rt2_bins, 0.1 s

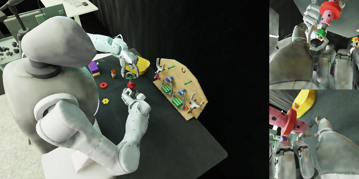R 412 35 99, 69 72 -7, 71 -69 -9, 65, tips -58 -59 202, -56 -138 201, -27 -79 96, -7 -82 91, 12 -87 82. L 417 60 212, -27 -56 -78, 74 -64 20, 82, tips -62 49 196, -63 146 197, -26 79 97, -7 82 92, 11 86 82. Camera 86 -554 926, 32 54 -78, 86 -51 0

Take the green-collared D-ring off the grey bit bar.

0 128 128 128 128 128 128 198 128 128 128 128 128 128 128 128 128 128 128 128 128 128 128 127 127 127 128 128 128 29 128 128 128 128 128 128 128 128 128 128 128 128 128 128 128
